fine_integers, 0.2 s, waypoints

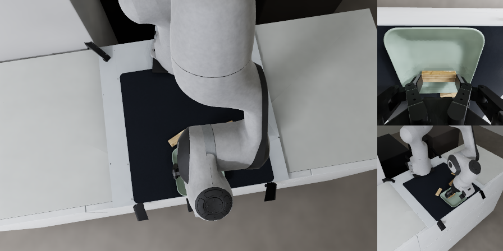R 339 54 31, -38 -10 -92, 19 -98 2, 60. Camera 480 46 944, -26 -2 -97, -2 100 -1
33895,5357,3057,30076,2774,-6054,6002

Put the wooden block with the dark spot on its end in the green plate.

34220,5906,2668,30379,2743,-5922,1991
